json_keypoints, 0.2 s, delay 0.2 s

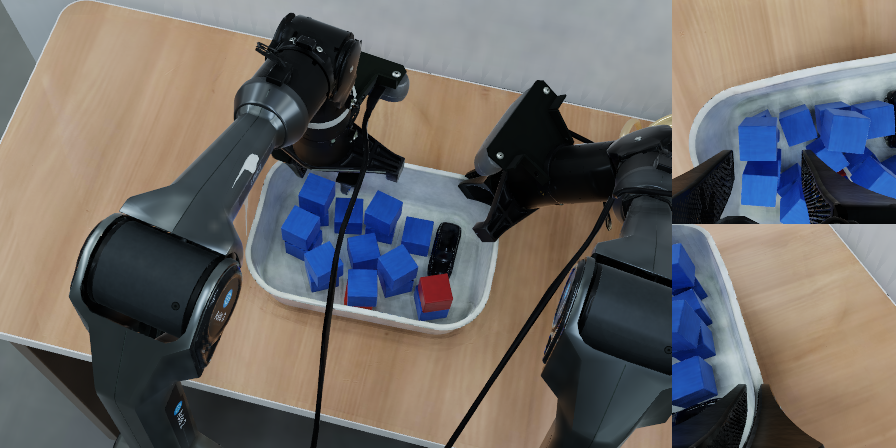R 379 -51 68, 15 66 -73, 94 -33 -11, 10. L 328 102 111, 5 -2 -100, -13 -99 1, 46. Camera -115 -28 959, 41 11 -90, 26 -97 0
{"right": {"points": [361.0, -130.2, 156.1, 365.4, -45.6, 69.8, 393.3, -55.5, 66.7]}, "left": {"points": [321.9, 104.6, 230.4, 324.3, 69.7, 111.0, 332.7, 135.1, 110.2]}}

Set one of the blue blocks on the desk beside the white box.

{"right": {"points": [361.1, -130.2, 156.2, 367.5, -46.4, 69.6, 391.2, -54.7, 66.9]}, "left": {"points": [330.7, 108.5, 217.2, 329.1, 76.3, 97.1, 337.9, 140.8, 97.4]}}
